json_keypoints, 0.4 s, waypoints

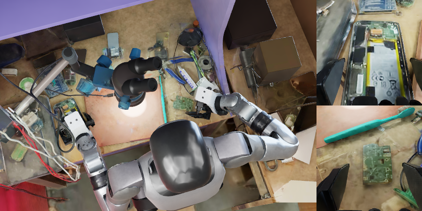R 207 -116 41, 38 66 -65, 86 -50 -1, 65. L 260 274 24, 78 25 -58, 23 -97 -11, 80. Camera -104 81 1288, 26 -7 -96, -27 -96 0
{"right": {"points": [162.3, -195.3, 119.3, 170.5, -94.6, 41.8, 244.2, -137.6, 40.6]}, "left": {"points": [166.3, 243.8, 93.1, 271.3, 225.2, 18.5, 248.5, 322.2, 29.6]}}

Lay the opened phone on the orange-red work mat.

{"right": {"points": [162.1, -195.1, 119.1, 170.4, -94.5, 41.6, 243.8, -137.3, 40.5]}, "left": {"points": [163.6, 242.3, 79.0, 268.3, 223.5, 3.8, 245.3, 321.5, 15.6]}}
